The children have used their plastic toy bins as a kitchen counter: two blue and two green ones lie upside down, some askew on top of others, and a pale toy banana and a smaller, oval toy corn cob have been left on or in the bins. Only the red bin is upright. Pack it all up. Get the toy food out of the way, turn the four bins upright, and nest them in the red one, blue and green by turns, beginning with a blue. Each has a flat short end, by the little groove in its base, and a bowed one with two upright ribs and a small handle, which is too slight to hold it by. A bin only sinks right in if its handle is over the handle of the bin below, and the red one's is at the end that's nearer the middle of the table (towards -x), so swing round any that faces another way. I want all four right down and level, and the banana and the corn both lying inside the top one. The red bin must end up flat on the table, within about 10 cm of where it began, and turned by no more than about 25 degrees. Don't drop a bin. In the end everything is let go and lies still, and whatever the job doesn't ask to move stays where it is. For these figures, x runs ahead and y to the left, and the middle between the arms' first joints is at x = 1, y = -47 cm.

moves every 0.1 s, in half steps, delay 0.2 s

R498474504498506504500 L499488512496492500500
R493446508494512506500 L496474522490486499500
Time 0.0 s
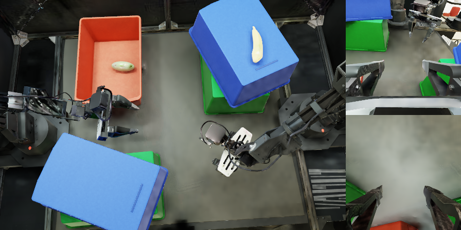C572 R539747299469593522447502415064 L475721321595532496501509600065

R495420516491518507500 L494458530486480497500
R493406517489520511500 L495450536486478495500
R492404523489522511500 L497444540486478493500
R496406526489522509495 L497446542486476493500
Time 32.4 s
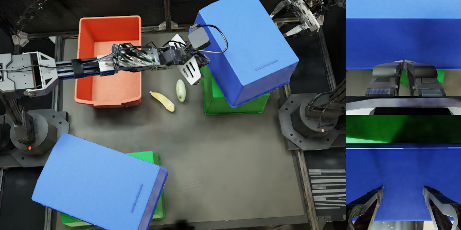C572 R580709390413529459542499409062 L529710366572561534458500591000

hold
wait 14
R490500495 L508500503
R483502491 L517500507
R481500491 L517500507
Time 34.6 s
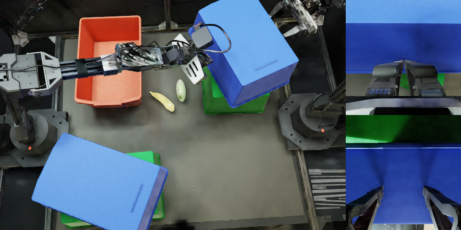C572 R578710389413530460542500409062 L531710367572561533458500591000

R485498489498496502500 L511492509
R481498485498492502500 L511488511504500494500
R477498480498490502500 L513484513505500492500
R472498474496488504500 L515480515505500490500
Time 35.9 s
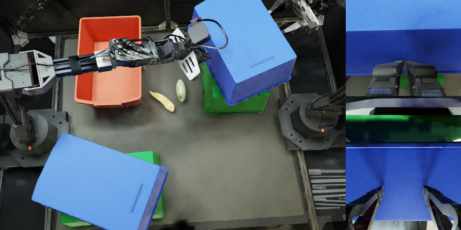C572 R573697387410525464536498407062 L526701368576557531464499593000

R400430444499500516500 L450400498504514474500
R402436444497500514500 L454408493502514474500
R402440444497500514500 L457418489500514476500
R402442440497496514500 L457428481498514476500
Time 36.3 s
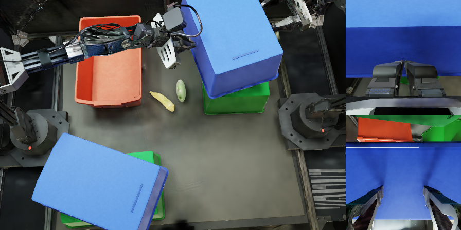C572 R562686384406520474526500404062 L514689370583550525473498596000

R400444440495498514500 L460436477496516476500
R400444438497498514500 L460440471494518475500
R400442438495498516500 L460442467492520475500
R398442438495498516500 L461446463492520473500
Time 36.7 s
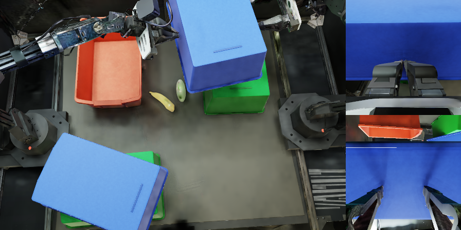C572 R553678381403516481519500402062 L504680371588542520479497598000

R398444440495498514500 L463446459492522467500
R400446440495498514500 L463446457491522463500
R404446445495496514500 L467448457489522459500
R408446447495494514500 L471446458489520455500
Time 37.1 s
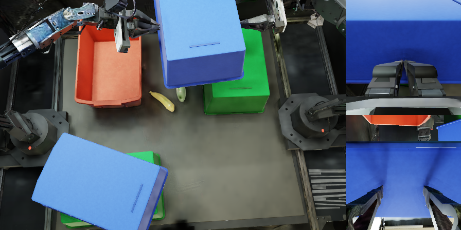C572 R539668377401509490510501401062 L489670371596527512488497599000

R421450452495490512500 L485456461491518457500
R431456457497488510500 L495466463491516461500
R447474462478488504500 L511484467470512474500
R459488465458486499500 L518496469449512484500
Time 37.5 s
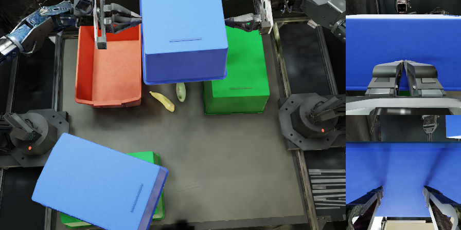C572 R530660374400503493507501400062 L480661370600503508492498600000

R464498467430486493500 L526504470425512490500
R467498465412486491500 L528508472406512493500
R467502465394486490500 L528508474388512494500
R467502465384484489500 L528510474378512493500
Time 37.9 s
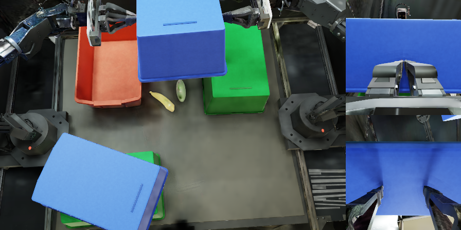C572 R529658374400502493506462407062 L479660369600498509493538592000

R467504463377484489500 L528512476372512492500
R469504462375482487500 L528512480370512492500
R467504457375482487500 L528514480368512494500
R469506456373482488500 L527518484368512496500
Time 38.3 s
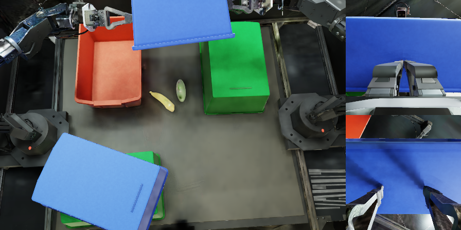C572 R529658375400501493502408461062 L479659368600498508499592538000

R470502452375482489500 L527524484368512496500
R470498452372482490500 L527526484368512496500
R470492450374482492500 L527530486368512498500
R471490454374484492500 L527534484368512500500
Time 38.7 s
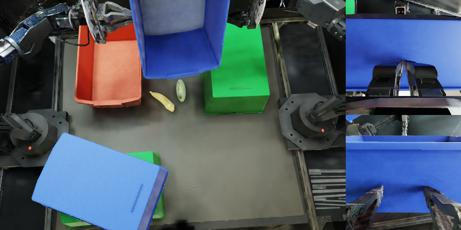C572 R529659377400502492496405532063 L479658367600497508505594467000

R471486454382484493500 L530538480376514501500
R473482458390486494500 L532534472386516499500
R473486460404488495500 L535530465402518499500
R474490466416490496500 L535526463412518499500
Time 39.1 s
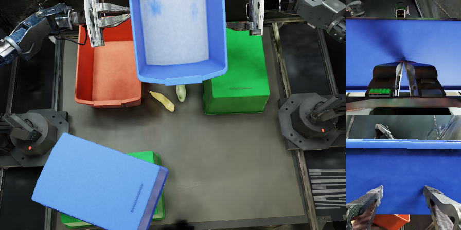C572 R528659375400501490491457590064 L478658370599498511510542410000

R449508464450494494500 L509536463446520502500
R425526460481498491500 L481544462474524504500
R429528463495498492500 L487532461490524503500
R424532466497498492500 L478526466492522501500
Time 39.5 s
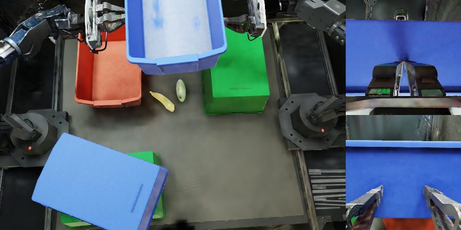C572 R526658374400499492492497600064 L476662370600502509509501400000

R418536470497498490500 L466528471494520502500
R424532472499496490500 L472526472494518502500
R422528476501498492500 L468526476494516502500
R415524478500498494500 L459528479494516502500
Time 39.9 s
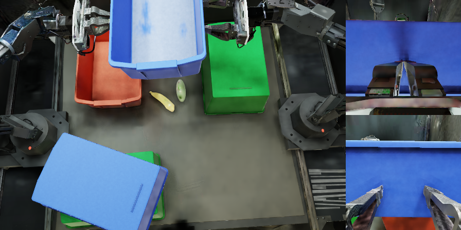C572 R517663372400504496496499600064 L467667370600505505505499400000

R425520480 L467524479494516502500
R423524482500496494500 L465526481494514502500
R417522482502496496500 L459528481496514502500
R425516482502494496500 L467524481496514500500
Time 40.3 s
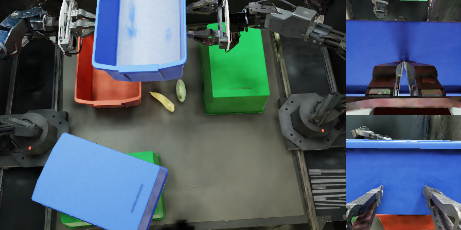C572 R506669372400510498498500600064 L456672371600509503503498400000

R423518482502494496500 L465528483496514500500
R415520484502494498500 L459532485496514500500
R423516480502494498500 L469528486494512500500
R425518482500494498500 L469532488494512500500
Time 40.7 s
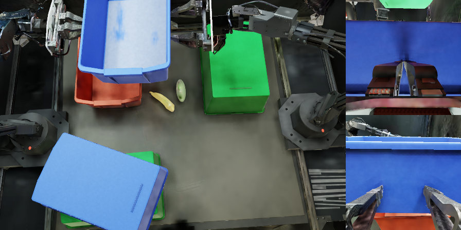C572 R495675373401514498498499600064 L445677372599512502502499400000

R419518484500492498500 L463540487494512502500
R427516480502492500500 L471532488494512500500
R425514478502490500500 L473540486494512502500
R421520480502490500500 L471546488494512502500
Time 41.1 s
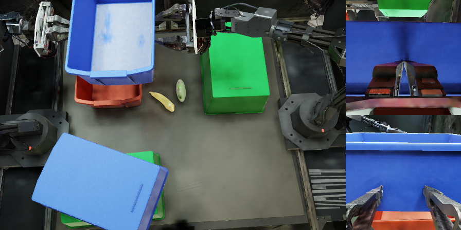C572 R486682375402518498498500600064 L436683373599517503503499400000

R430514477504490500500 L479540486494512500500
R438514473504492500500 L489538485494512500500
R444512472504492500500 L497538484494512498500
R446512468504490502500 L499536484494512498500
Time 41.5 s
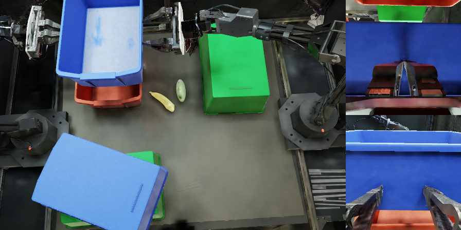C572 R478688377402521496496500600064 L428690374598521505505499400000

R450506466502490502500 L505530480494512496500
R459500463502490504500 L514526479494512496500
R465492461502490504500 L520522477494514494500
R467486459502492504500 L524518480494514494500
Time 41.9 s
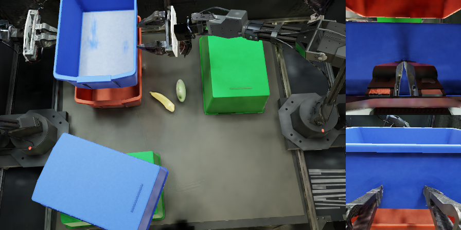C572 R473696378403524496495499600064 L423696375597524506507500400000

R469482462504492506500 L526516480494514494500
R471480462504492506500 L526514480494514494500
R469482460502492506500 L528512478494514494500
R469482460502492506500 L528514478492512493500
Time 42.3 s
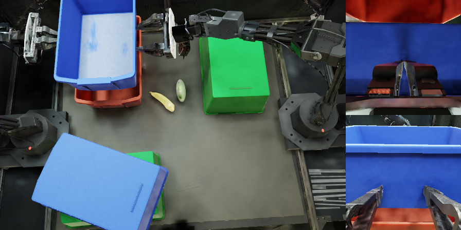C572 R472699378403526495495499600064 L422700375596526506506500400000

R469480460502492506500 L528512478492512493500
R471472462502492506500 L528506478495514492500
R471468460503492508500 L530502478495514492500
R473466460503492508500 L530500478495514492500
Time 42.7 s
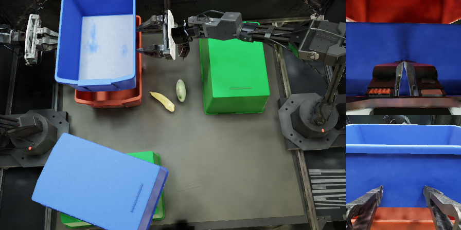C572 R472701379404527495495500600064 L422702375596527506507499400000

R473464456501492508500 L530498476495514492500
R473466456501492508500 L530498476495514492500
R473466456503492508500 L530498476495514492500
R473466458501492508500 L530498478495514492500
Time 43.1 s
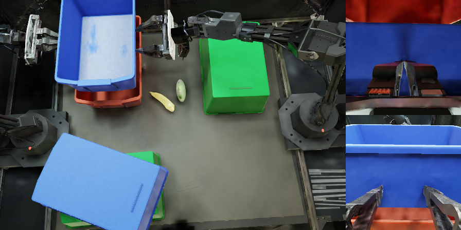C572 R472701379404527495495499600064 L422702375596527506507499400000

R473466458501492508500 L532498476495514492500
R473476464501492508500 L527506486493514491500
R474488470501492508500 L520512496493514491500
R474504470499492508500 L522526498493514489500
R476512470499492508500 L522534500495512492500
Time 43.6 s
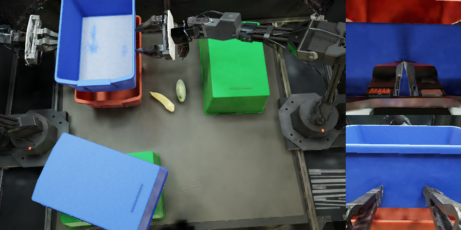C572 R472703379404526495495500600064 L421704376596527505506497400000

R476518468501492508500 L525538494497512492500
R477524460502490506500 L525542488495510492500
R479528456500490504500 L527544482495510492500
R479528456500490506500 L530544480493510491500
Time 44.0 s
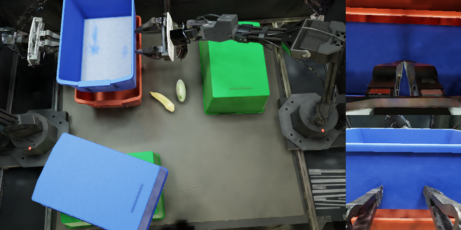C572 R471708381403525495495499600064 L421709378596527504505498400000

R479528454500492506500 L530544480493510491500
R479530454500490506500 L530544478493510491500
R481518458500492504500 L528532480493508491500
R483508461500492504500 L525522482493508491500
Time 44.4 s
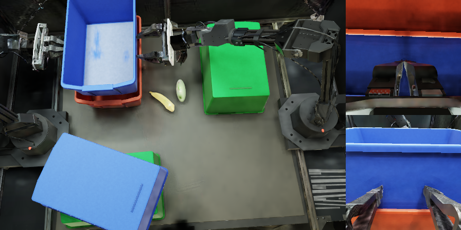C572 R471717381403525495495499600064 L421719378596527504505498400000

R486496467500494504500 L523510484495508492500
R488494473502494502500 L519506485494506494500
R490492475 L519502485494506494500
R492490477 L517502485494506494500
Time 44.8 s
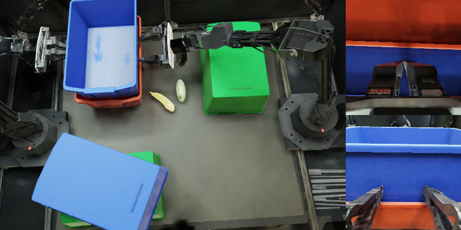C572 R471720381403525495495500600064 L421722378596527504505497400000

R492492479502496502500 L517502487494504494500
R493494481 L515500487496504494500
R495494484 L515500487496504496500
R495496484500498500500 L513500487
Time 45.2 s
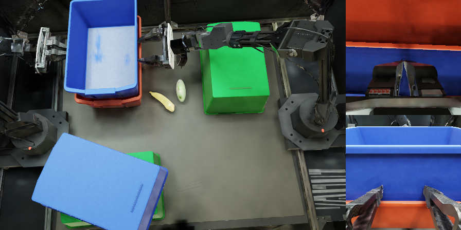C572 R471721381403526495495500600064 L421722377596527504505497400000

R497496486 L513500487498502498500
R497496488 L513498487
R499494484502498500500 L509496485500502498500
R501492484 L507496484
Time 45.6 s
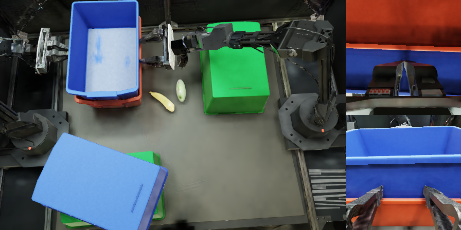C572 R472722381404527495495501600063 L421723377596529504505498400000

R503490482 L503496484500502498500
R504482480 L501494486
R507480483 L497496488500500496500
R511476483 L495496490
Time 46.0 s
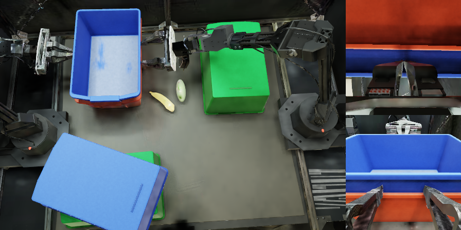C572 R473725380404528495496501600063 L421722376595531504505499400000

R513476485 L491490491
R515468491502498502500 L487488491
R515448493 L486466493
R518432497 L484446495
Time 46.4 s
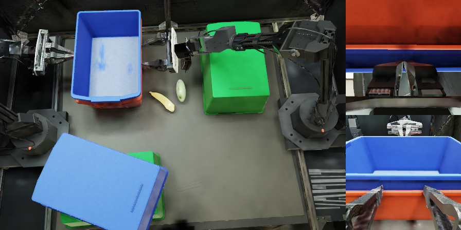C572 R475724378404528494495502600063 L419722374595531504504500400000

R512442499506500504500 L488460499
R508464503506500502500 L492478503
R506480504 L496492504
R504482502 L498494504
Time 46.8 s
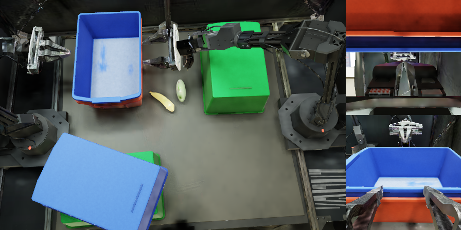C572 R476718377404527494494502600063 L418716373595530504504500400000

R504480504 L498494504
R504480504 L498496504
R504486504 L496498504
R504494504 L498500504
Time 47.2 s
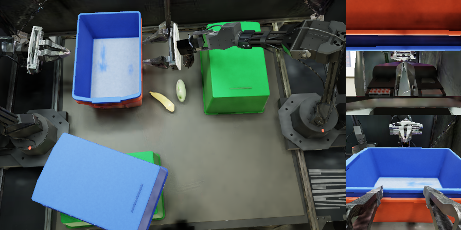C572 R476716377404527494494501600063 L418715373595529504504500400000

hold
hold
hold
hold
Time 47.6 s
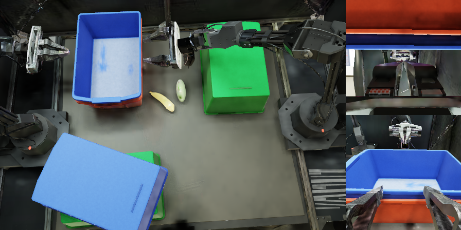C572 R477715378404527494494500600063 L417715374596528504504499400000

hold
R510478505502498504500 L508488505500504504500
R521456510503496508500 L517476509499508508500
R543428521505494510500 L533456513503516512500
R558416524505490510500 L547442512505520514500
R576410528507490511500 L562426509511520513500
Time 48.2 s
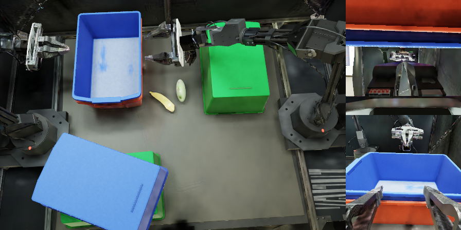C572 R480709379403524492492499600063 L419712376595531501502498400000

R588412527511488509500 L572416507513520511500
R587434519512490503500 L570422501517518507500
R579452514510494499500 L565430495520516504500
R571464509508494497500 L561436495520514502500
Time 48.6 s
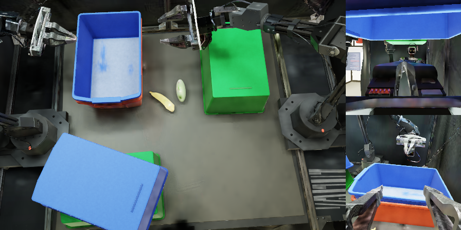C572 R495692384402518488486493599063 L430699377592538492490502400000

R548482506504496496500 L542454497516508501500
R551486510504498496500 L545456493514508501500
R562488509504498494500 L551452492516508499500
R575484514507500492500 L561446489518510499500
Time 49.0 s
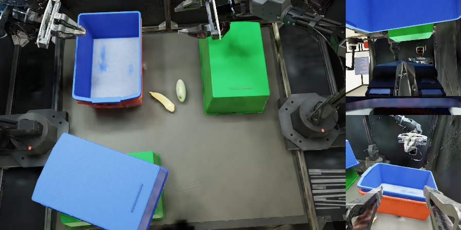C572 R505686386403520486483488598063 L437691377591539489484509402000

R555492514502502494500 L547458492514508499500
R553496512503502492500 L547460492512506501500
R561502511503502490500 L551460492512504503500
R575498516505504490500 L561454487514506505500
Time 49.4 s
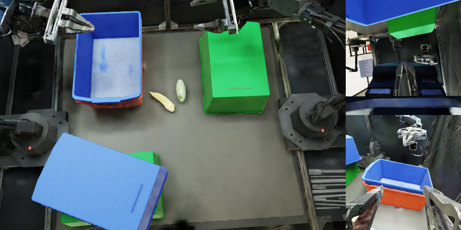C572 R517683387404524487483485597063 L446685376591540488480515403000

R555502514503504492500 L545464487512506503500
R555506512501504490500 L549468492510502505500
R563510513501504488500 L554466496508500507500
R577510518501506486500 L569460491507502509500
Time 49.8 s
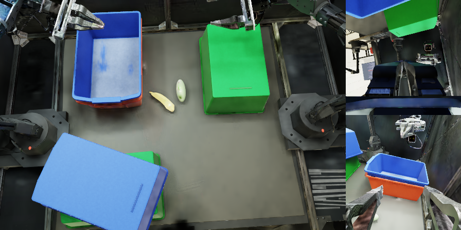C572 R528681389405529490484483597063 L454680374589543487477518404000

R557510516501506490500 L553472492506502506500
R555516514501506490500 L555474492508502505500
R561524511499504486500 L564474497508502503500
R575526516501506484500 L581470490508504503500
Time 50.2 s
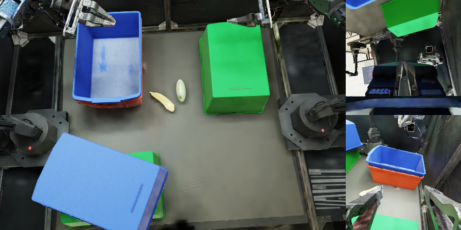C572 R540681390407535494486480597063 L463675373587548488476518405000

R553522514499506488500 L561478491506504500500
R547530510497504490500 L563482487508506497500
R552536508499502490500 L569484485510510495500
R562544507497504488500 L584484478513514493500
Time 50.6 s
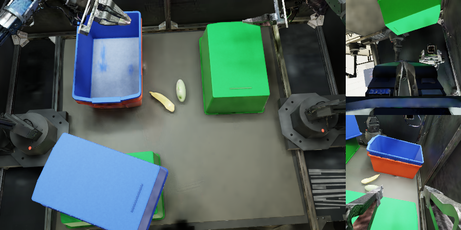C572 R551683391409542497487480597063 L474672372586549487474520406000

R546532507499504490500 L562486481510512495500
R540540505497502492500 L562494481511512491500
R542548503497500492500 L568504481513514489500
R552556504497500490500 L582506472513518487500
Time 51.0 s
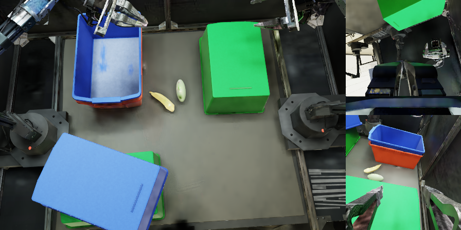C572 R560687391412548499488479597063 L485671369586548482468524408000

R538542505497500492500 L562502475511514489500
R534546503496500494500 L558510480509510489500
R534556501494500494500 L561520485509508489500
R542564499494502494500 L574530481509510489500
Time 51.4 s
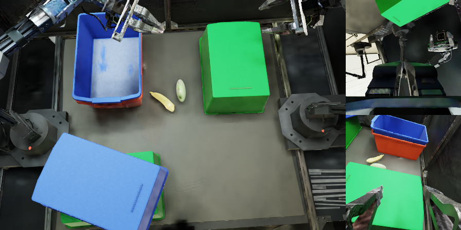C572 R567694390415552499486479597063 L496674366587544477462530413000

R530550502494502496500 L556516480507508490500
R528550502492502495500 L549524486504504494500
R526558500490500495500 L549534494502500496500
R532566500490502495500 L555546494
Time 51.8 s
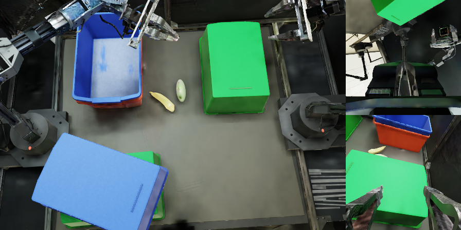C572 R573701389417556500486479597063 L505681364587541474459533415000

R522552500490502497500 L541530491
R520550502490504497500 L537534495500496502500
R520556500490502497500 L536546501498492506500
R524562498490504497500 L542560501497490508500
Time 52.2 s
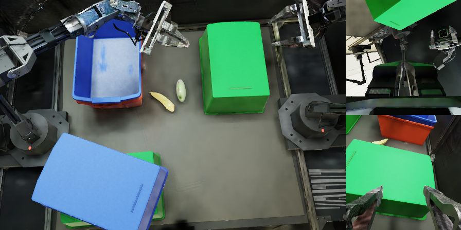C572 R578708388419558499486482597063 L512690364587541475460532414000

R518550499490502499500 L530538498500494504500
R516548499490502499500 L526542498498492506500
R516552497490504499500 L524550506495488510500
R520558496488506497500 L528566506493486512500
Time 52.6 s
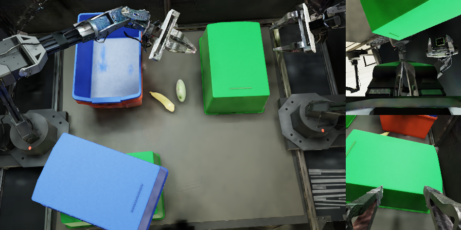C572 R581715387420560499487484598063 L518700366586545478463527411000

R514546497488504499500 L520546500495490508500
R512546497488504499500 L516548501495488510500
R514550495488504497500 L514556507493484514500
R517556493488504497500 L514570507491482517500
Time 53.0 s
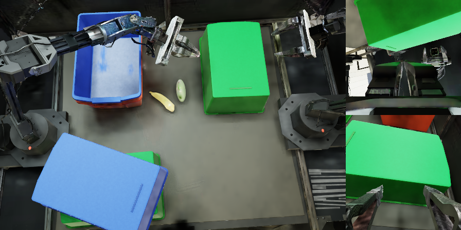C572 R584723386421561499489487599063 L521712369585550483470520407000

R515558489486506497500 L510574507491476519500
R515558487484506497500 L507574511488470521500
R511554487484506495500 L505568510488468523500
R509552487484506495500 L503564508488468521500
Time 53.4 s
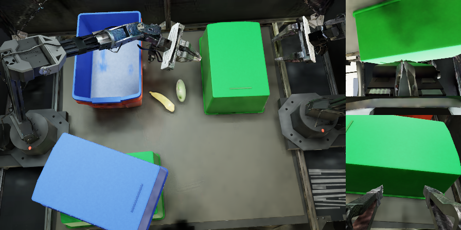C572 R587730385423563498491492599063 L523726372580559492484508402000

R503548486486506497500 L503556508495476516500
R501544486488504499500 L506546506499484510500
R499540488490502499500 L506536502502492506500
R499530492490502499500 L506518502502494502500
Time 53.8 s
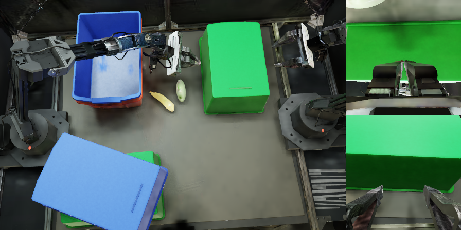C572 R588736383425566497494497600063 L523737375574568500500499400000

R489524491492502501500 L510508499
R481524489492500501500 L512504497
R477522490494498502500 L516498497504502496500
R477522488494498502500 L516492497506504496500
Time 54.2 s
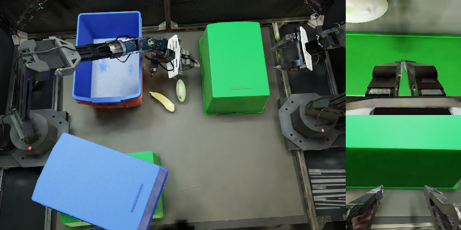C572 R588739382425567498496498600063 L523744376571570502505497400000

R479520490494498502500 L514490497506502496500
R481518491494498504500 L514488499506502496500
R481518491494498502500 L514488499506502496500
R483518491494498502500 L516490495506504496500
